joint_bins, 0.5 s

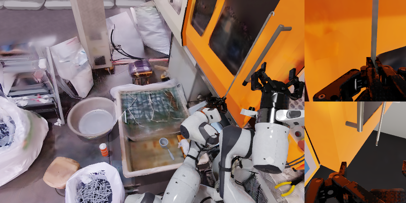R joints -24 -53 2 -98 -6 161 4, 206 -251 1424, 82 -37 43, 40 91 0, 87. L joints -10 -31 -33 -113 -95 165 77, 392 -273 1063, 58 -82 0, 82 58 1, 7. Camera -219 252 1748, 67 -13 -73, -12 -99 6

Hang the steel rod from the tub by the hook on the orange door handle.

128 128 128 128 128 128 128 253 141 175 94 167 102 161 180 1
